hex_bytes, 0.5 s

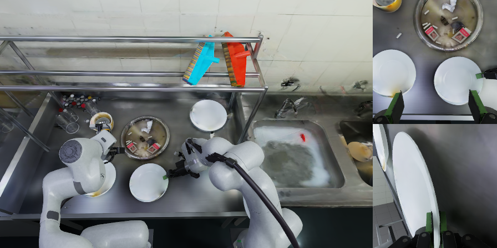R -123 1253 466, -82 54 -17, 50 83 23, 11. L -339 855 440, 0 89 46, 100 -3 5, 88. Camera 1250, 0 82 57, 100 0 0

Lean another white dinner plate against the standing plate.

80E57D5C87557FA820FFE800800800800800800000
